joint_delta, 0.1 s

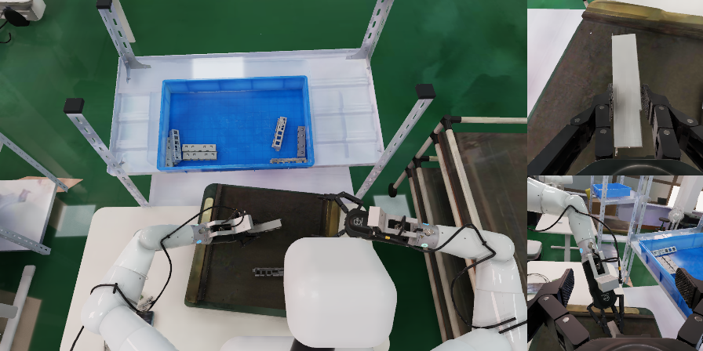R joints 66 -33 -24 74 -37 -82 6, 392 -64 539, 22 97 -9, 96 -20 18, 99. L joints -68 43 52 -70 71 58 -9, 475 78 212, 30 -71 -64, -95 -24 -18, 30. Camera 59 58 1363, 48 1 -88, 1 -100 -1

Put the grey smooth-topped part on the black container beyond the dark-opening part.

L524537502550497502555470
